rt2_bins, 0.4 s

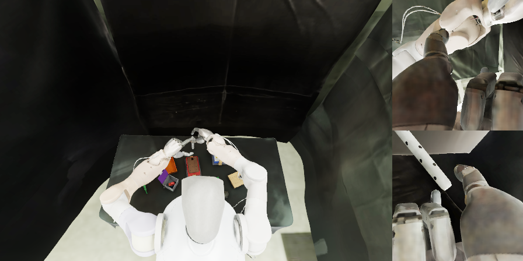R 627 41 153, 10 70 -70, -99 14 0, 42, tips -49 -72 201, -46 -123 200, -22 -78 97, -3 -80 91, 16 -85 80. L 497 43 270, 34 -87 -36, 56 -12 82, 81, tips -56 52 198, -55 148 198, -25 78 97, -3 80 93, 15 86 83. Camera -113 10 1352, 56 0 -83, 0 -100 -1

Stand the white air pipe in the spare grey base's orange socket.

0 127 128 124 128 128 128 255 134 117 124 133 142 124 128 128 128 128 128 128 128 128 128 128 128 128 128 128 128 39 128 128 128 128 128 128 128 128 128 128 128 128 128 128 128
